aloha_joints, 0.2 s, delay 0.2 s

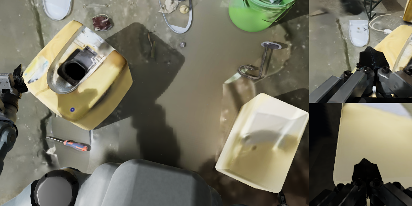R joints -117 47 30 60 110 -22 -84, 129 -483 243, 95 30 -4, -3 -2 -100, 0. L joints 149 -45 -85 -122 -72 -2 -7, 337 568 433, 88 24 -42, 26 -97 0, 0. Camera 104 17 1443, 20 5 -98, 23 -97 0
[2.603, -0.778, -1.483, -2.121, -1.261, -0.042, -0.130, 0.00, -2.050, 0.824, 0.527, 1.050, 1.922, -0.376, -1.460, 0.00]

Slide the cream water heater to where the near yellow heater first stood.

[2.603, -0.778, -1.483, -2.121, -1.261, -0.042, -0.130, 0.00, -2.042, 0.876, 0.543, 1.075, 1.858, -0.376, -1.483, 0.00]
